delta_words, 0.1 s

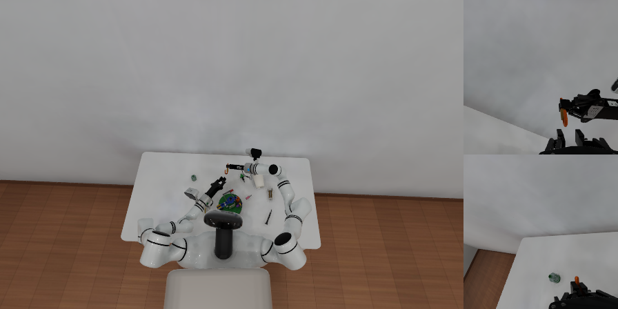R -5 1251 650, -74 57 36, 67 66 34, 5. L -37 1272 578, 58 7 81, 64 -66 -39, 22. Camera 1473, 1 86 50, 100 -1 0

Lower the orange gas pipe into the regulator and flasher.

R right 0 close 5 L right 3 up 1 away 3 tipaway 1 close 1
